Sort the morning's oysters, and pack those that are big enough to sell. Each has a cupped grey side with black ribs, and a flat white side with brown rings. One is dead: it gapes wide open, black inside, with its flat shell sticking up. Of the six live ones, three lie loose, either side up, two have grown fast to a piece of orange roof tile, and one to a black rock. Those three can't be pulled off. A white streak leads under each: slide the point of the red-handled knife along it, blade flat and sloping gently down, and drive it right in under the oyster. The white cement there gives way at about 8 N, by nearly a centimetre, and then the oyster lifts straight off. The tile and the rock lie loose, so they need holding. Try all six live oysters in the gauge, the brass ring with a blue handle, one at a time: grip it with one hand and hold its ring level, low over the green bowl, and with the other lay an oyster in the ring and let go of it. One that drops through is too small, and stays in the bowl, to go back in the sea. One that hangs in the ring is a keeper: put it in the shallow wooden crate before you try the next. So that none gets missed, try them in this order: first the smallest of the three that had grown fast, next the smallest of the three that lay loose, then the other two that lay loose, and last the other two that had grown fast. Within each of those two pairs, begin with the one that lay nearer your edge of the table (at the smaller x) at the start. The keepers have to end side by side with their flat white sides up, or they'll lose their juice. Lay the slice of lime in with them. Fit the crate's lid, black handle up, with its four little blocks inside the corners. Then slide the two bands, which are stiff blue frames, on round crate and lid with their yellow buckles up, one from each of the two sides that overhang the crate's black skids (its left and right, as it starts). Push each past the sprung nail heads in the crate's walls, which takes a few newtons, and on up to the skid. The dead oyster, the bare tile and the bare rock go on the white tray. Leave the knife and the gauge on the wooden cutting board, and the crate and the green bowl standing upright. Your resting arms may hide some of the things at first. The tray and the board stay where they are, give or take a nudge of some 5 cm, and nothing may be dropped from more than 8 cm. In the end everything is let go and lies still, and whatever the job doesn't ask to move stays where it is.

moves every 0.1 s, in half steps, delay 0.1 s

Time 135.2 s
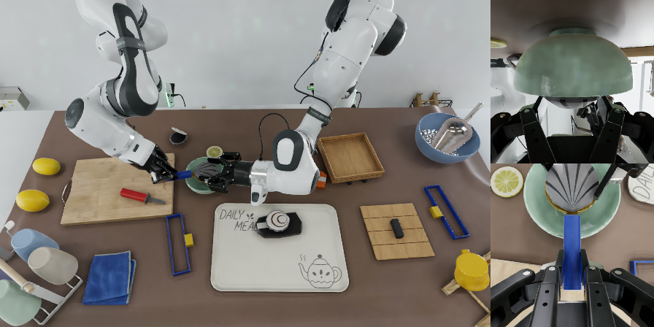C555 R447704381548587510523498403020e407590480 L468704388408527530469499405068e584619450

L502502504500500498460
L502502504500500498460
L502502504500500498460
L502502504
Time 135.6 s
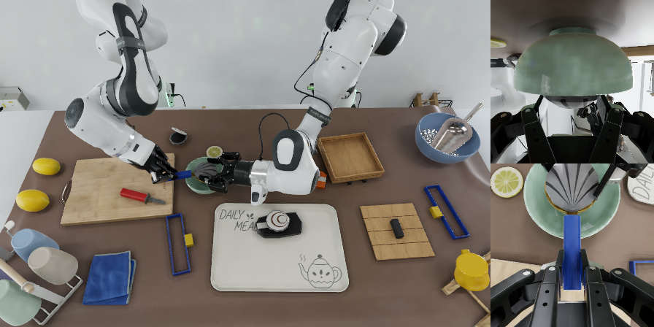C555 R447704381548587510523498403020e407590480 L468704388408527530469499405068e584619450

hold
hold
hold
L502484498500500496490
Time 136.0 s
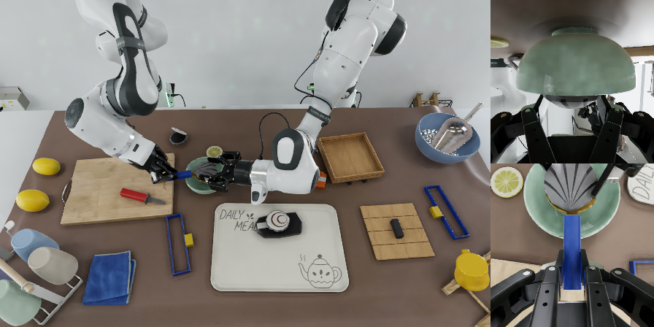C555 R447704381548587510523498403020e407590480 L468704389409527530468499405068e584619451

L502468498498500494490
L528458503496502484490
L552456507493504474490
L590470514485508452490
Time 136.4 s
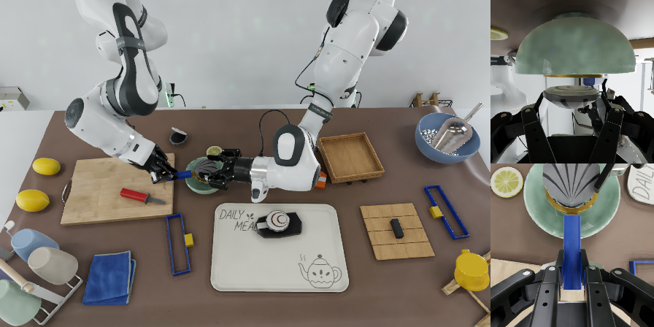C555 R447704381548587510523498403020e407590480 L469700389409529530468499405068e585616453

L616484519477508433490
L636494521474508425490
L645500525472508423490
L653506529470508425490
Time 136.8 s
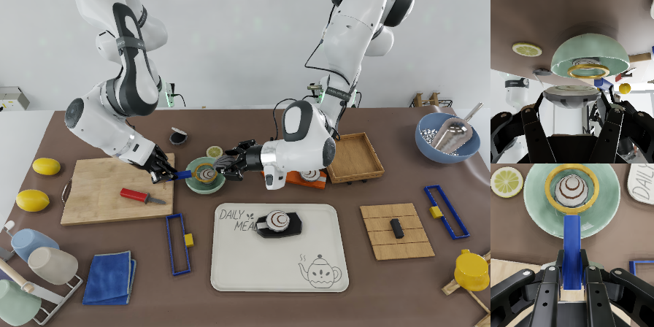C555 R447704381548587510523498403020e407590480 L485697390425558530462499407068e587606464

L657514529470506429490
L659516528470506431490
L659518528469506433490
L659516526467508433490
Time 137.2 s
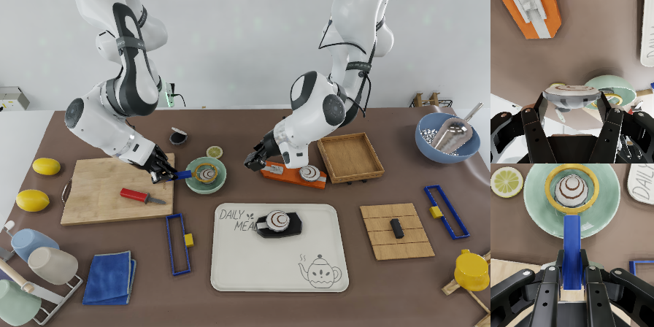C555 R447704381548587510523498403020e407590480 L509698394453585522457500410068e591596478

L657514525467508435490
L657512525465508435490
L658510523465508437490
L656508523463508437490
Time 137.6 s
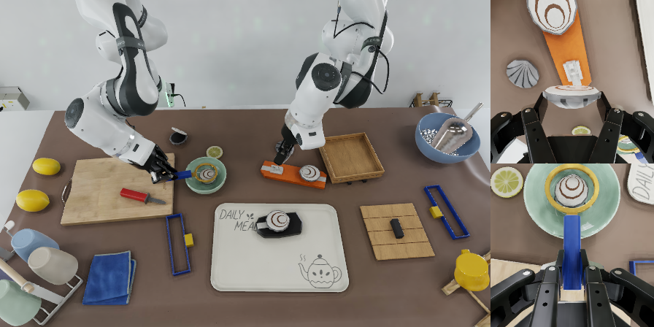C555 R447704381548587510523498403020e407590480 L533700398486599509453501412068e595591490

L656506521461510439490
L654504521459510439490
L654502523459510439490
L652500523457512439490
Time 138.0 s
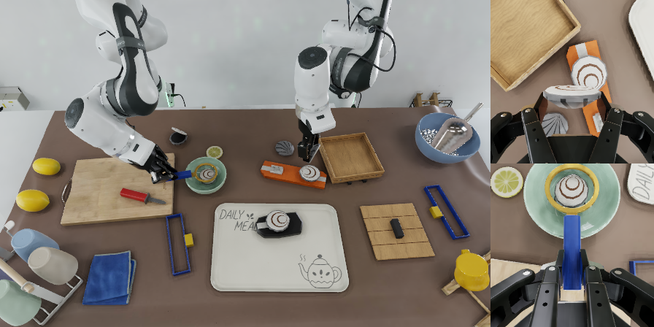C555 R447704381548587510523498403020e407590480 L558702401519598491449502414068e600588502

L650498519457512439490
L640500515455512441490
L628500511455512441490
L608506508463512453490
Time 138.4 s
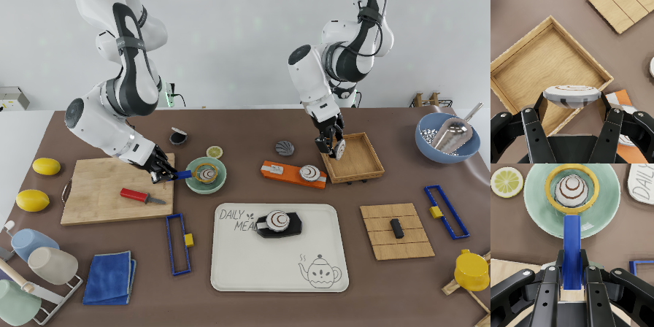C555 R447704381548587510523498403020e407590480 L580703404548583470445502416068e602588511

L594510506471510463490
L574518500480506478490
L556524493486504488490
L530526487490504494490
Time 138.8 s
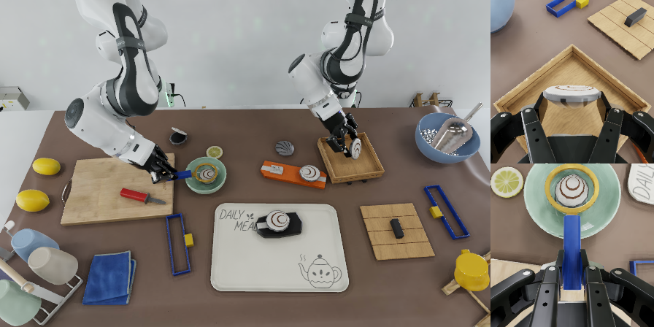C555 R447704381548587510523499403020e407590480 L596708408561568459443502418068e602588514

L512528480492504496490
L498526478494504498490
L493526476
L491522474
